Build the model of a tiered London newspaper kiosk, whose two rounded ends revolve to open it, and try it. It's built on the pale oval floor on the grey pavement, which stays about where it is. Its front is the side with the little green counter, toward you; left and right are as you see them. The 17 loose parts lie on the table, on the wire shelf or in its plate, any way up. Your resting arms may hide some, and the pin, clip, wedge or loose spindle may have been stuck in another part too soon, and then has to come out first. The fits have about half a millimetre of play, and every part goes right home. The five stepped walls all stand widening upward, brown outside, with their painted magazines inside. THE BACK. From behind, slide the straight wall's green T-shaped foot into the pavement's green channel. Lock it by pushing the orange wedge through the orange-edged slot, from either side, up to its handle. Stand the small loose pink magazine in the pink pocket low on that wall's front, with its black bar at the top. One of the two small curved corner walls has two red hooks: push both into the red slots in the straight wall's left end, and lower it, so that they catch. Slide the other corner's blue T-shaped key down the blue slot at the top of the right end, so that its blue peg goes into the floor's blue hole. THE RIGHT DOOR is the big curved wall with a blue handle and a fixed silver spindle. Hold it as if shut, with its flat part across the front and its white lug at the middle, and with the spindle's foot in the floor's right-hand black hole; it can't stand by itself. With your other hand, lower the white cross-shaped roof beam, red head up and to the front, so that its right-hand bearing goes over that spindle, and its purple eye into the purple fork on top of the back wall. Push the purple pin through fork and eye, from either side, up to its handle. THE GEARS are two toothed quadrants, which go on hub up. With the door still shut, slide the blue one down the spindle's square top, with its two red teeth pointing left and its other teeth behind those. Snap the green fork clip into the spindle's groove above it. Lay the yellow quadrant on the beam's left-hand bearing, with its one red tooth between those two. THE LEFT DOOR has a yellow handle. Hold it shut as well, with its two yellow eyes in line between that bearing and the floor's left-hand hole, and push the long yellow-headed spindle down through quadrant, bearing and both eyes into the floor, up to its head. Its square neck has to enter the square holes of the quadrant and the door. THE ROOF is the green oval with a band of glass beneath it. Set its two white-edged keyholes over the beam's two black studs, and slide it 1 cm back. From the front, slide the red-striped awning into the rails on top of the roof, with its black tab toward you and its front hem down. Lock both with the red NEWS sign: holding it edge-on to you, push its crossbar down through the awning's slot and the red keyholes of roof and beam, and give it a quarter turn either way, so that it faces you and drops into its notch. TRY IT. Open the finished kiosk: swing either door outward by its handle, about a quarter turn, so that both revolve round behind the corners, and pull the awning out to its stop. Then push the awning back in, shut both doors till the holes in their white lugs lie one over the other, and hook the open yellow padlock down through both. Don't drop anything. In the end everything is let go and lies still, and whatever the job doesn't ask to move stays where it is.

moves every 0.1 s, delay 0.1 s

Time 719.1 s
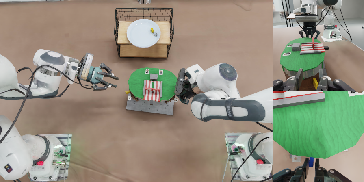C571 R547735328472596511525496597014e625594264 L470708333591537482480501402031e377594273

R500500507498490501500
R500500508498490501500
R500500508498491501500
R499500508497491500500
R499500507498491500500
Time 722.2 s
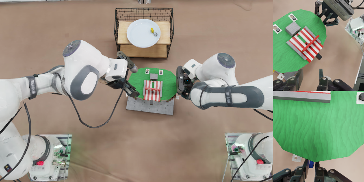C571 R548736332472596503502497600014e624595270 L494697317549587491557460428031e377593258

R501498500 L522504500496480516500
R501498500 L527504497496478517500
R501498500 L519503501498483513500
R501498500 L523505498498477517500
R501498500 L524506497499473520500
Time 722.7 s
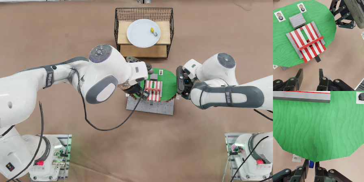C571 R548736332472596503502497600014e624595269 L501701313531595495581471449031e386594262

L522504499500476517500
L527505498501471520500
L523506501502473518500
L521505502502473518500
L518502504502482511500
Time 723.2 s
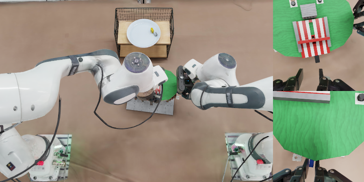C571 R548735332472596504502497600014e624595269 L506704309508600499597492477031e395596269

L514498505502490505500
L509495507503496502500
L504492506504498501500
L502490506505498500500
L502490506505498500500
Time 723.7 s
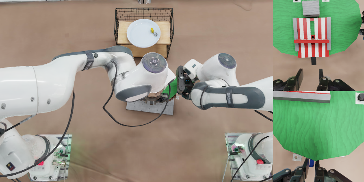C571 R548735332472596504502497600014e624595269 L510707309501600498599499488031e402599274

L502492503504499500500
L500494501
L499496500
L498498500
L497499501
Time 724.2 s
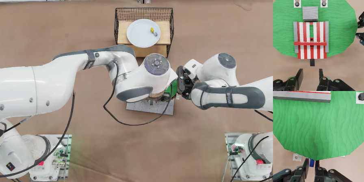C571 R548735332472596504502497600014e624595269 L511705310501600502599499489031e402599274

L497499501
L497499501
L497499501
L497500501
L497501500
L498501500
L498502499
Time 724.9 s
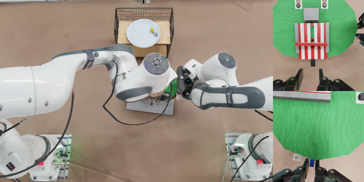C571 R549735332472596504502497600014e624595269 L510704311501600502599499489031e401599273

L498502499
hold
hold
hold
hold
L502500500
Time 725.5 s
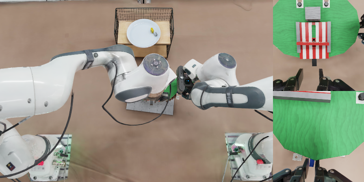C571 R548735332472596504502497600014e624595269 L510704311501600502599500489031e401599273

L502500500
L502500500
L502504500
L502508501
L502516500
L502522501
L503524501499501500500
L505525501
L507524502
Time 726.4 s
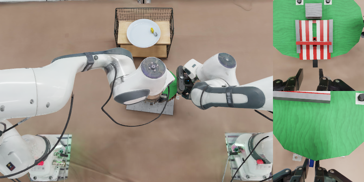C571 R548735332472596504502497600014e624595269 L508709310501600502599499489031e401599274

L508523503
L508522503
L507521503
L507521503
L507521502
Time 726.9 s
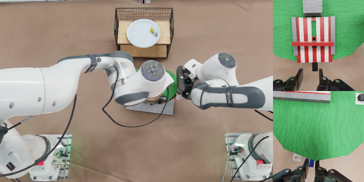C571 R548735332472596504502497600014e624595269 L509715310501600502599499488031e403600275

L507519502
L507518503
L507516503
L507514503
L506511503
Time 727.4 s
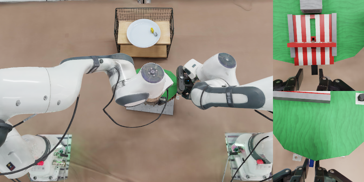C571 R548735332472596504502497600014e624595269 L509718310501600502599499487031e404601276

L506510503
L506509503
L506508503
L506508503
L506508502
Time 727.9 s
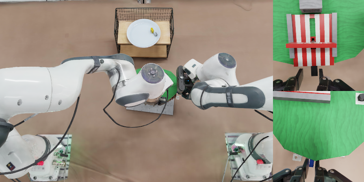C571 R548735332472596504502497600014e624595269 L509719310501600502599499487031e405601277

L506506501
L506502500
L505499500
L504497500
L502497499
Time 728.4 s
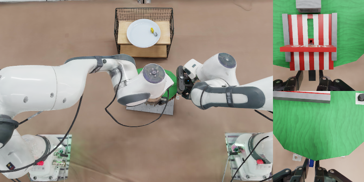C571 R548735332472596504502497600014e624595269 L511721311502600501599499488031e406602278

L499498499
L498499499
L497500500
L497500500
L497500500
L498499500
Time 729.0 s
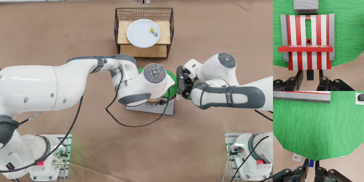C571 R548735332472596504502497600014e624595269 L511721311501600501599499488031e407602278

hold
hold
hold
L499499500500500499469
L499499500500500499469
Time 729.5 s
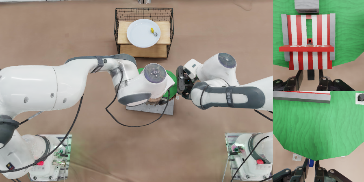C571 R548735332472596504502497600014e624595269 L511721311501600501599499488031e407602278

L499499500500500499469
L499499500500500499485
L499499500500500499487
L499499500500500499487
L499499500500500499487
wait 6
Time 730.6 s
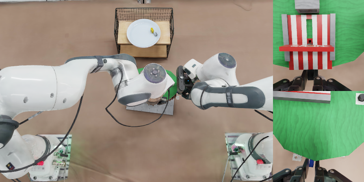C571 R548735332472596504502497600014e624595269 L511721311501600501599499488013e407602278

hold
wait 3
L500500496
L499500493
L499500492
L499500489
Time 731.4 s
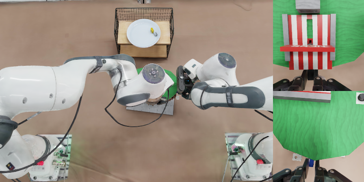C571 R548735332472596503502497600014e624595269 L510721311502600502599498488013e406602278

L499500486
L500499487
L500499485
L500500485
L501500486
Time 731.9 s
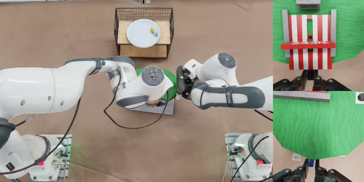C571 R548735332472596503502497600014e624595269 L510721309502600502599498487013e405601277

L501500485
L501500483
L501500483
L501500482
L501500481
